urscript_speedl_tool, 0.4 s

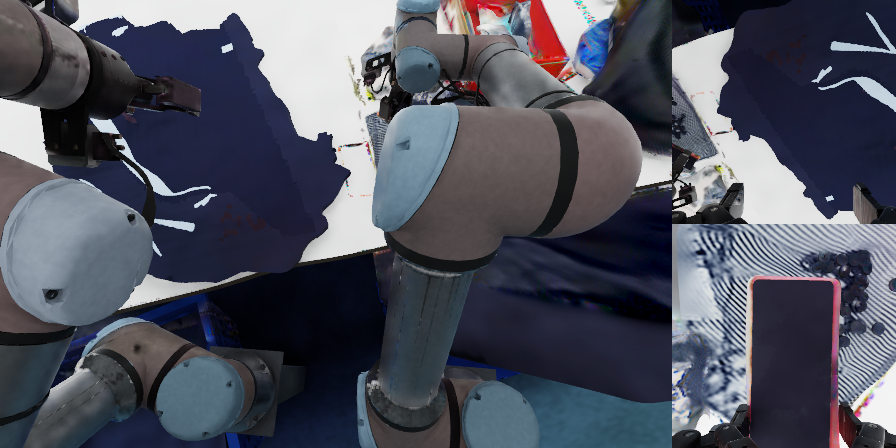R 137 739 611, 0 100 0, -65 0 -76, 74. L -250 379 333, 7 87 49, -99 2 10, 88. Camera 819, -3 93 38, 100 3 0

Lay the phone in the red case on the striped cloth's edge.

speedl(in_tool([0.162, -0.062, 0.028, 0.01, -0.01, -0.97]), a=5) # right
rq_move(157) # right
speedl(in_tool([0.000, 0.000, 0.000, 0.00, 0.00, 0.00]), a=5) # left
rq_move(0) # left
